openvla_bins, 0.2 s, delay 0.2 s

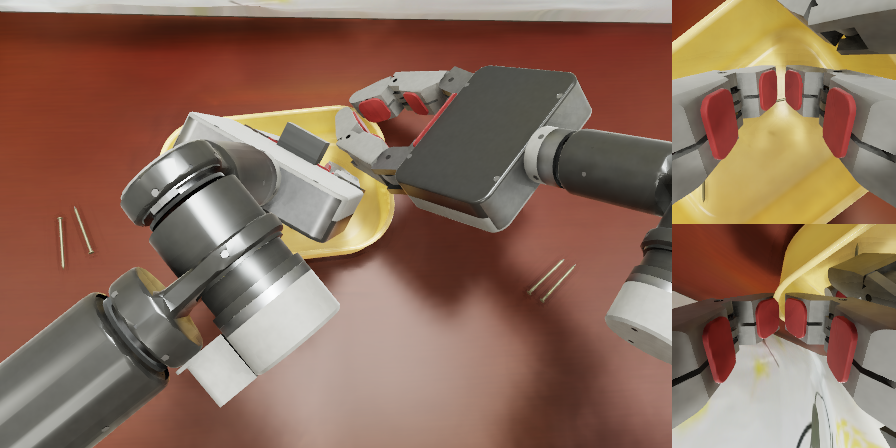R 19 -120 774, -57 -24 79, -63 74 -23, 9. L -18 -59 797, 17 -9 98, 85 51 -10, 17. Camera 769, 3 -27 -96

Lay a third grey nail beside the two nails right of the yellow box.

128 128 128 128 128 128 22 129 128 128 128 128 128 41
